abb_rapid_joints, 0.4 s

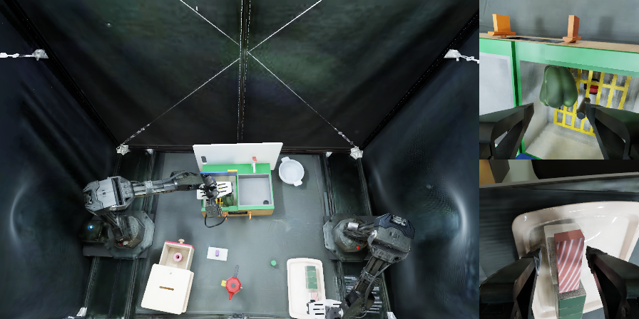R joints 67 7 39 -20 44 -7, -263 -307 27, 5 20 -98, 0 98 20, 47. L joints 23 5 22 -7 42 110, 155 67 109, 4 -36 -93, -10 93 -36, 56. Camera -219 17 1239, 44 -1 -90, 1 -100 2
T_ROB_R: MoveAbsJ [66.7,6.6,38.8,-19.5,43.8,-7.4], vmax, fine, tool0;
T_ROB_R: g_MoveTo 47.4;
T_ROB_L: MoveAbsJ [23.2,4.9,21.8,-7.3,41.7,110.4], vmax, fine, tool0;
T_ROB_L: g_MoveTo 55.6;

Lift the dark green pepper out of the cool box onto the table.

T_ROB_R: MoveAbsJ [66.7,6.6,38.4,-19.5,43.9,-7.5], vmax, fine, tool0;
T_ROB_R: g_MoveTo 48.1;
T_ROB_L: MoveAbsJ [22.7,9.0,22.1,-7.8,37.8,111.1], vmax, fine, tool0;
T_ROB_L: g_MoveTo 54.6;
